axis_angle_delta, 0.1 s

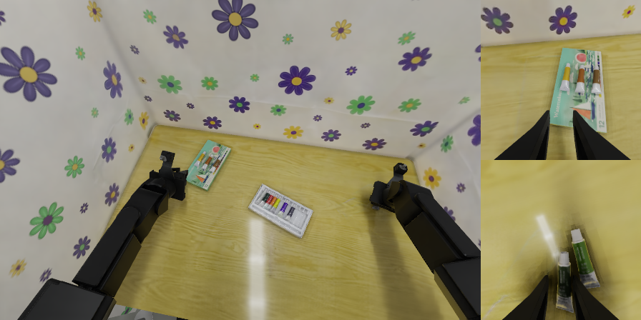R 460 -424 14, 28 -12 -95, -42 -91 0, 26. L 520 203 93, 79 -23 -58, -29 -96 -1, 25. Base. Camera 214 28 678, 51 -1 -86, 0 -100 1

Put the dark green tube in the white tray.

right gripper: 2.7
left position: 0.0 0.0 0.0; rotation: -0.76 0.31 -0.58 0.1; gripper: 2.5
base: 0.0 0.0 0.0
